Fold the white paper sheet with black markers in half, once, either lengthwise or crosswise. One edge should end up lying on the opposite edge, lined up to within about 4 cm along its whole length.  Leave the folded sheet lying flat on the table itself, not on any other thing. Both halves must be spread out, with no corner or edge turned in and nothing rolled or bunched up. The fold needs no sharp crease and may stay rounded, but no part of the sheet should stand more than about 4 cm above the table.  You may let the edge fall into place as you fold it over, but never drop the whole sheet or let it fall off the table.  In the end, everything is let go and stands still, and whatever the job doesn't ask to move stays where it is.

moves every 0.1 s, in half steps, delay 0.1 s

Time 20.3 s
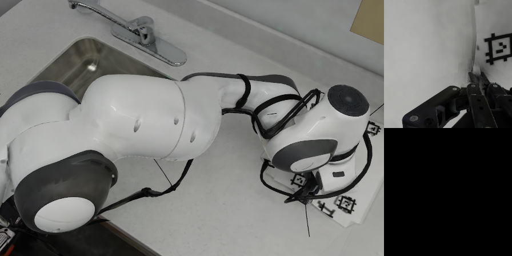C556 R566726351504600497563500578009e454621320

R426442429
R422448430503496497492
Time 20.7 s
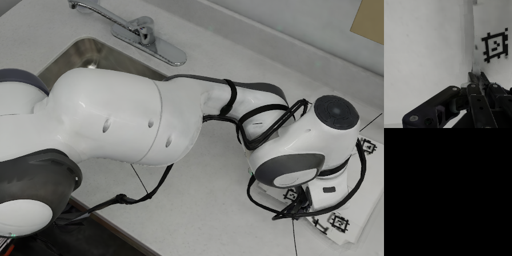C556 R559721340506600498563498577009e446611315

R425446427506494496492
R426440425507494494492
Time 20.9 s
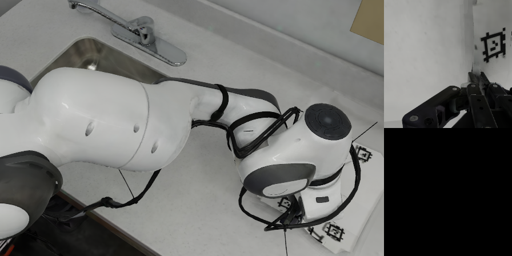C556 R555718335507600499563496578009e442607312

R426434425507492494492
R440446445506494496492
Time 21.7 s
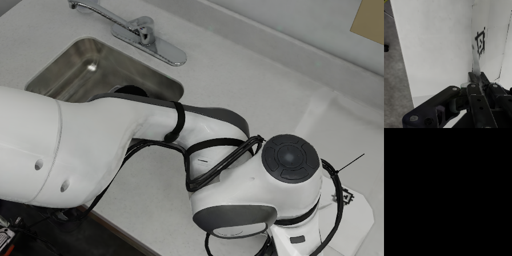C556 R544699317517598506558485580009e423593299

R509444550514488490492
R524468567513490494492
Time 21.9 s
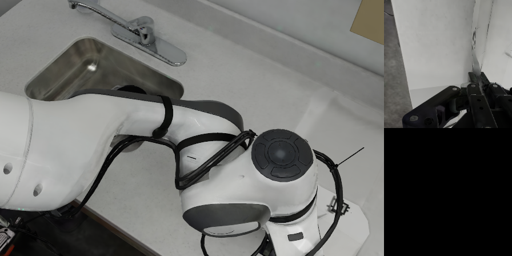C556 R544694321520597509555481581009e420592297

R537480576510490495492
R548482578508490497492
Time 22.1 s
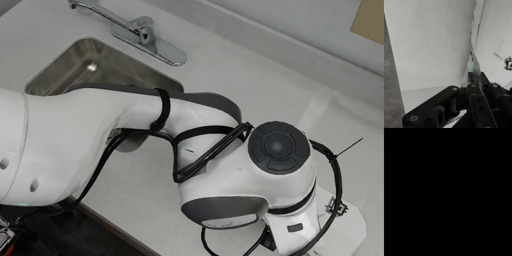C556 R545693325522597512554478582009e420592298

R556494583507492498492
R562506585507492498492
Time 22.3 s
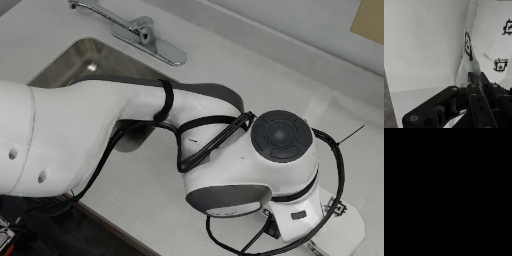C556 R548692331522597513552477582009e422593300

R564512584506494500492
R564528580
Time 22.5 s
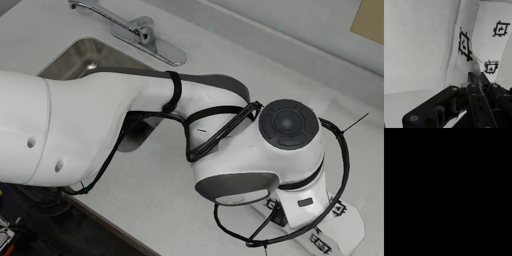C556 R551693336523596514551476583009e426595303

R565538578501496503492
R555544570499498504492
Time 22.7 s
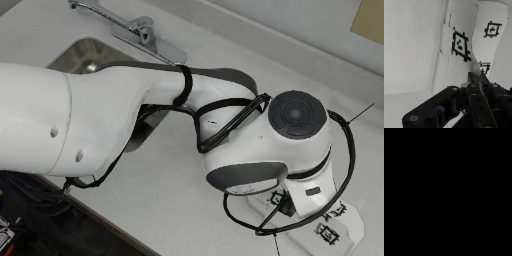C556 R556694341523596515549475583009e430597306

R549562568491500512492
R543572561485500516492
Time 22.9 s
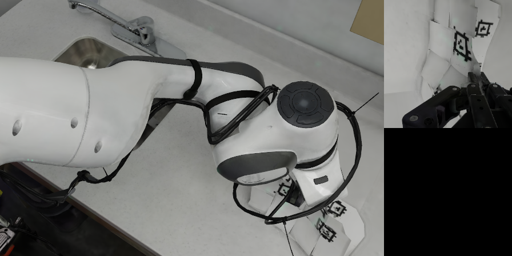C556 R559697346523596514549476584009e434600309

R538566553485500516492
R540544547479500516492
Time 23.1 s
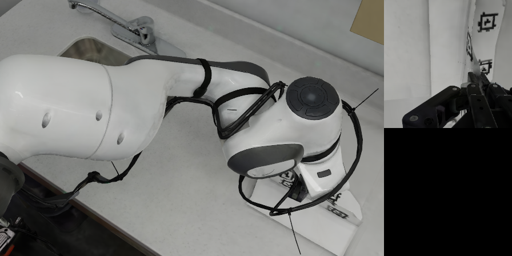C556 R561705350519598510550481585009e439604313

R535524539477502517492
R533510532476502519492
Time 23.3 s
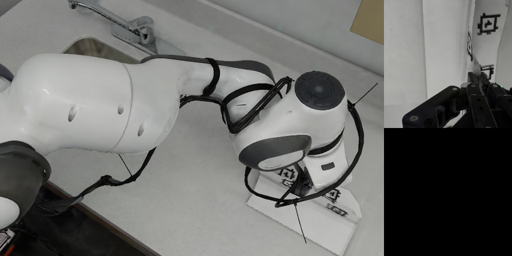C556 R562709353516599505550488586009e443608316

R531504527479502516492
R529500520480504514492
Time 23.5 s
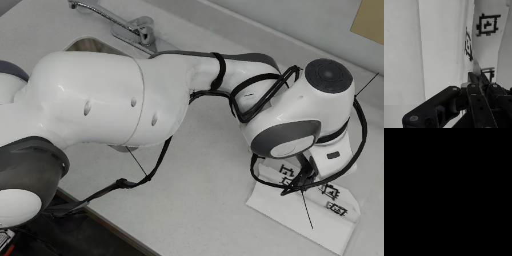C556 R564710356512599500550494586009e446612319

R526500516481504512492
R522498515481504512492
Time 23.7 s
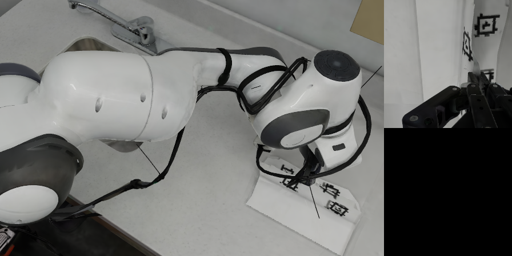C556 R565711357509599496551499586009e449616321

R521496517481504512492
R520494516481502512492
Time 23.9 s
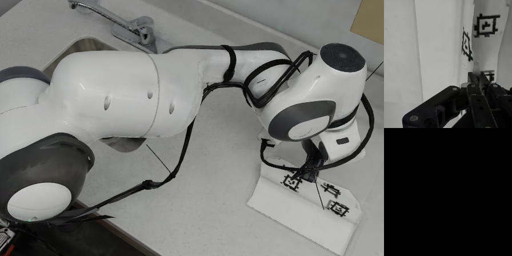C556 R566711358506599492551504586009e451620323

R518492513483502511492
R516492508488502508492
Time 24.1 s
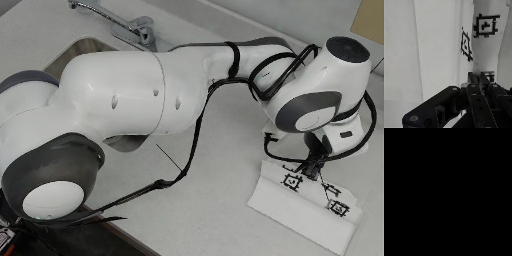C556 R566712359504599488551509586009e453623325

R513490505492502505492
R508488501495502502532
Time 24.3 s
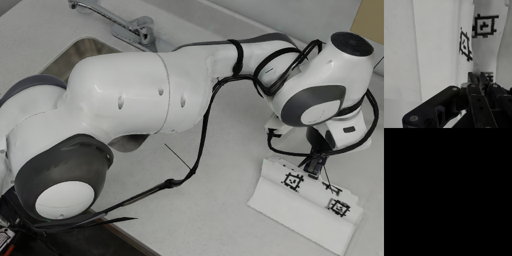C556 R568713360503599486551511585009e455626326

R504484500497502503532
R501484498497502503531
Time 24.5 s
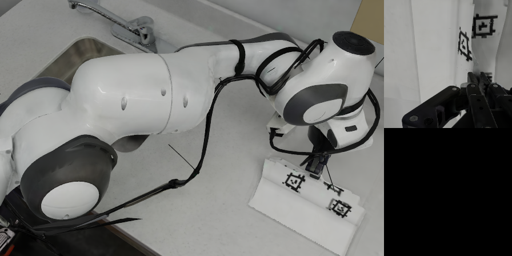C556 R568713360503599486551511585020e455627326

R499482497497502503521
R499484497497502503510
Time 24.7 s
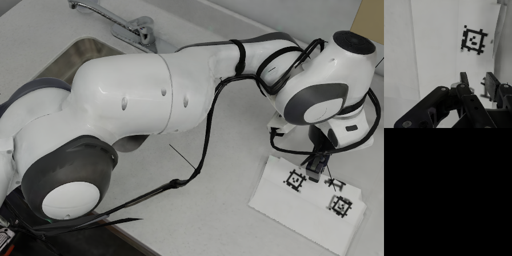C556 R568712360503599485551511585039e456627326

R497486497
R497486497
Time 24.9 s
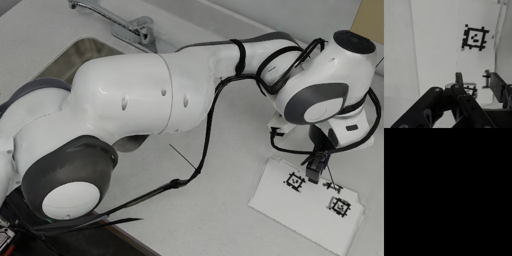C556 R569712360503599485551511585040e456627326

R497486497
R496486499
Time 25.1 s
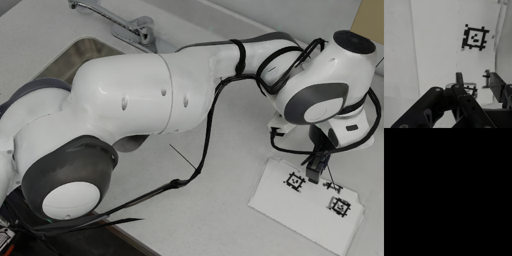C556 R569712360503599485551511585040e456627326

R496486499
R496486499
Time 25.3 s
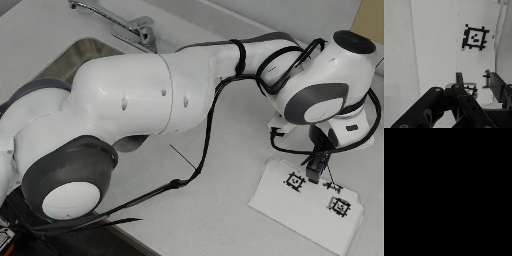C556 R569712360503599485551511585040e456627326

R496486499
R496486499
R498486499
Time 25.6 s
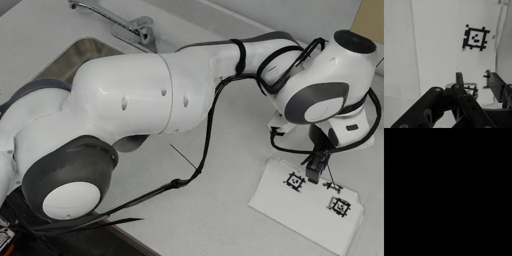C556 R568712360502599485551512585040e456628326

R500492500
hold
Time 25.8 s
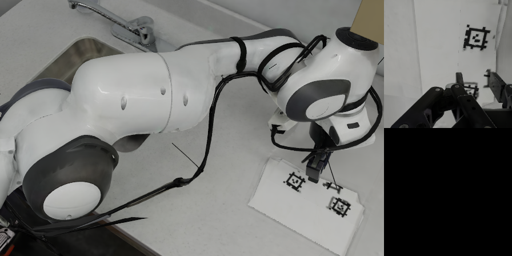C556 R568711360502599484552512585040e456628326

hold
hold
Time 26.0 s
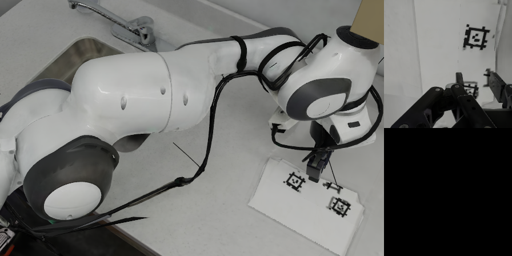C556 R568711360502599484552512585040e456628326

hold
R483494483510500495522
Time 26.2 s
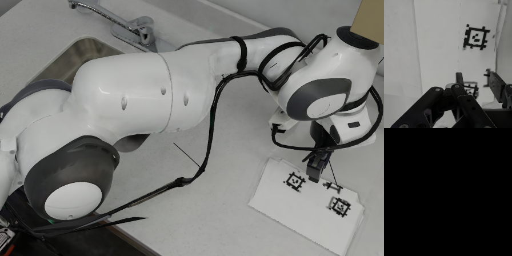C556 R568711360502599484552513585040e456628326

R477492481513500494522
R454486463523498490519
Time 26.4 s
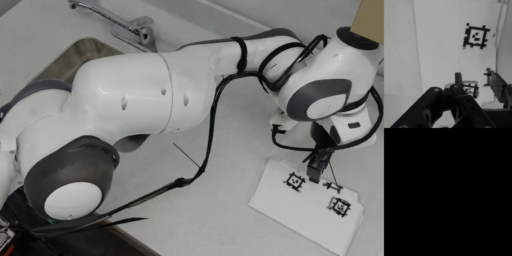C556 R569711359504599485552511585052e455627326

R450484468522496491509
R429472462527494491516
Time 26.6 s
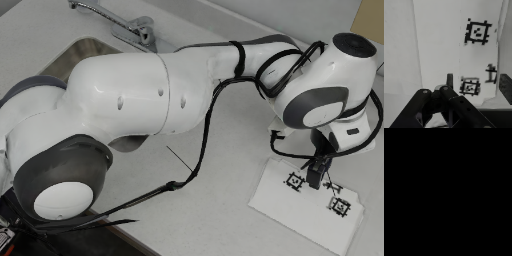C556 R569711356507599488553506585062e453622324

R419464461530494490516
R414462461532494489516
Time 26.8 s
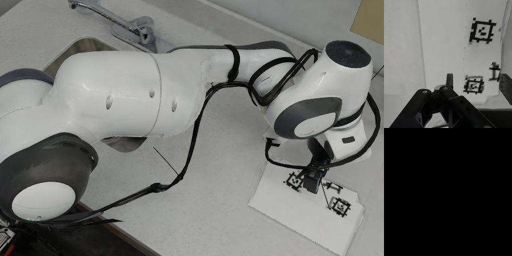C556 R567709354510599493553501585072e449616321

R405444458533492487516
R399426457535492486510
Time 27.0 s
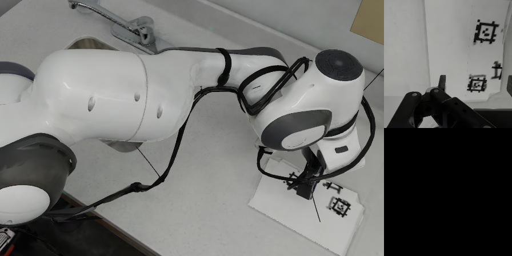C556 R563706351513599499552494585080e443609317

R413440469528492489508
R427460483520492493500
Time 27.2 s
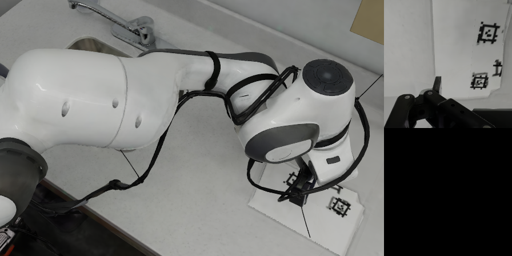C556 R559700347516599506551487585089e438604313

R448484497512494496500
R464500506510494497500
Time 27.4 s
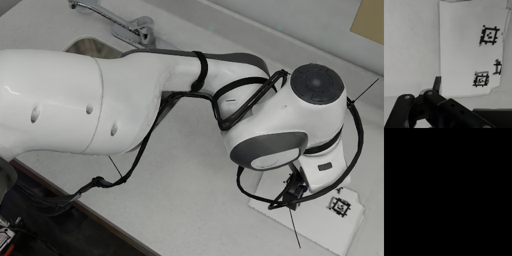C556 R556697346517598508551485585089e434600310

R475506510508494497500
R480504507508494497500
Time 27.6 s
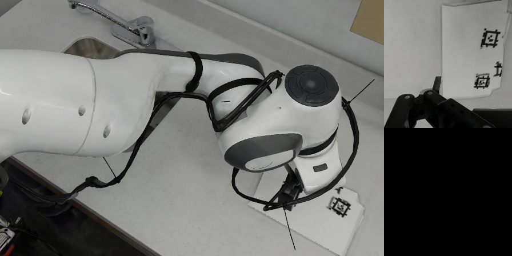C556 R555698346517598508551484585089e433600310

R482500508508496497500
R483498506507496498500
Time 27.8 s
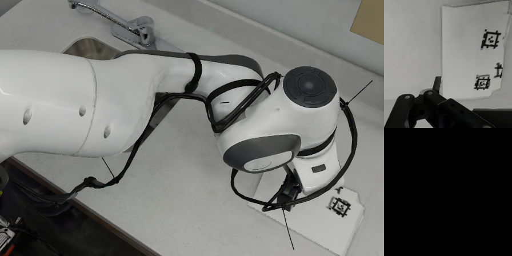C556 R555698346517598508551484585089e433600310

R483496506507496498500
R483496506507496498500
R483496506507496498500
R483496506507496498500
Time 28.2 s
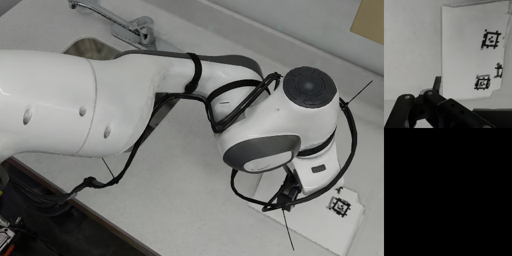C556 R554698346517598508551484585089e433600310

R485496505505496498500
R487496501505496498500
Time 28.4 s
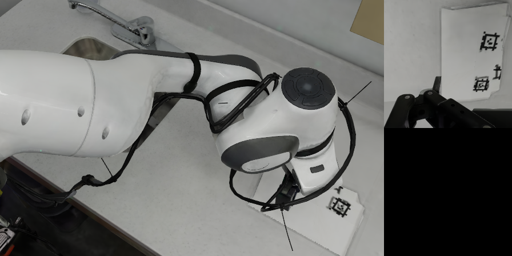C556 R553698347517598510550483585089e432599309

R492498499
R496500499
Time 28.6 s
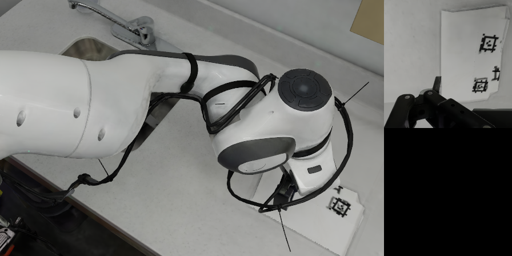C556 R553698347517598511549482585089e432599309

hold
hold
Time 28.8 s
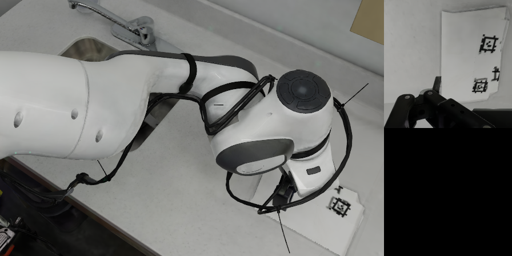C556 R552698347517598511549482585089e431599308

hold
hold
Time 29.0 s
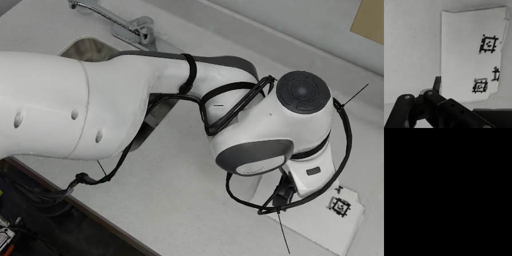C556 R553698347517598512549481585089e432599308

hold
hold
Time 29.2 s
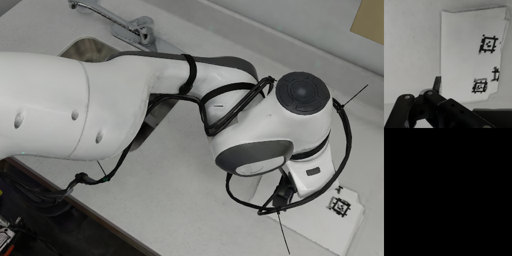C556 R553698347517598512549481585089e431598308

hold
hold
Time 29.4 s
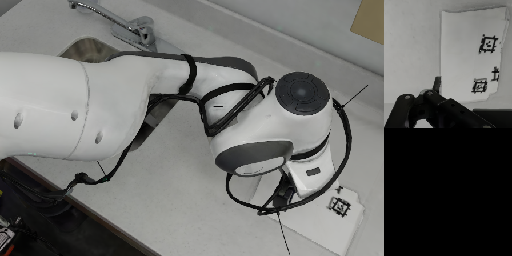C556 R553698347518598512549481585089e431598308

hold
hold
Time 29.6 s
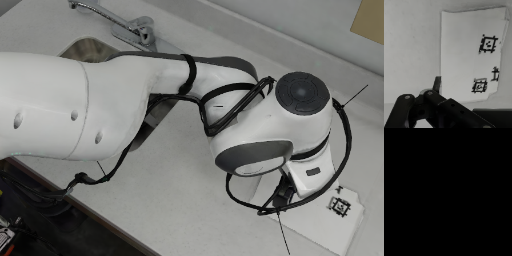C556 R553698347518598512548481585089e431598308

hold
hold
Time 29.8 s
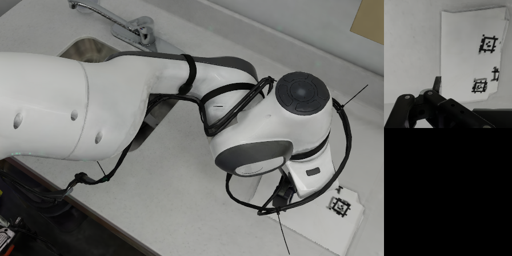C556 R552698347518598512548481585089e431598308

hold
hold
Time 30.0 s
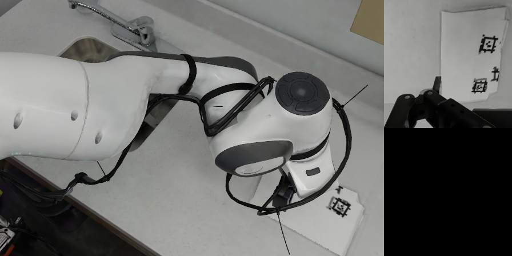C556 R552698347518598512548481585089e431598308

hold
hold
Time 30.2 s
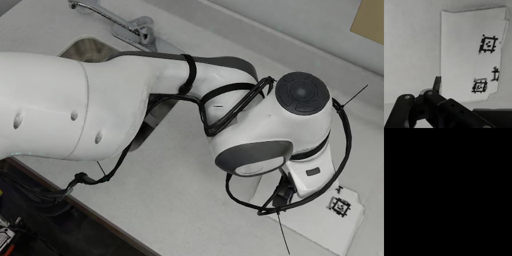C556 R552698347518598512548481585089e431598308

hold
hold
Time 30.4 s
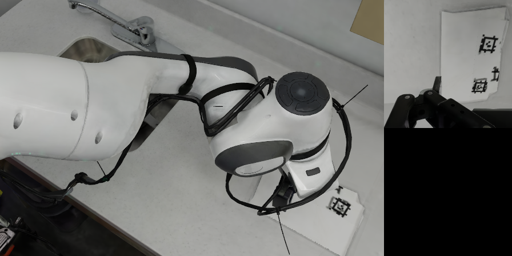C556 R552698347518598512548481585089e431598308

done
